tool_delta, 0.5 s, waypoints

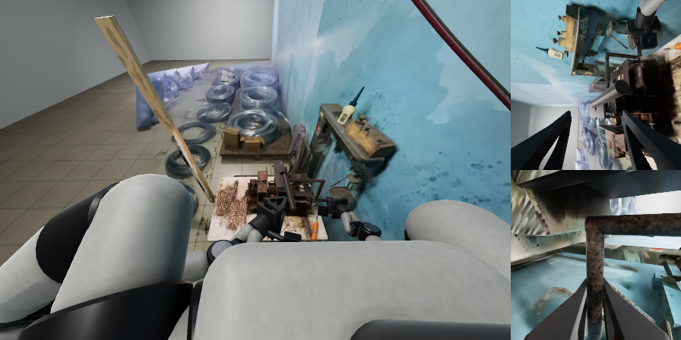R 368 677 431, -18 44 88, 2 -89 45, 15. L 83 433 251, 68 22 70, -1 96 -29, 58. Base. Camera 741, -1 72 69, 100 1 0

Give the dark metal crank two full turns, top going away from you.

R514495425483495497496 L500500499500499500501 B500500500
